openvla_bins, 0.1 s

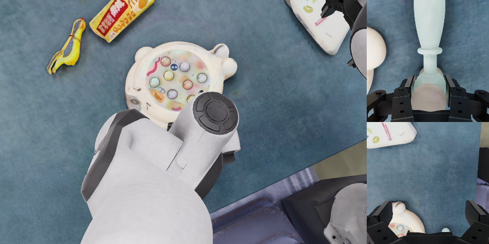R 255 -138 681, 0 21 98, 41 89 -19, 85. L -21 86 901, -21 30 93, 21 94 -26, 34. Camera 945, 0 -18 -98

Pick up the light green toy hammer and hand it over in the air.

128 128 128 128 128 128 255 128 126 120 128 128 128 0
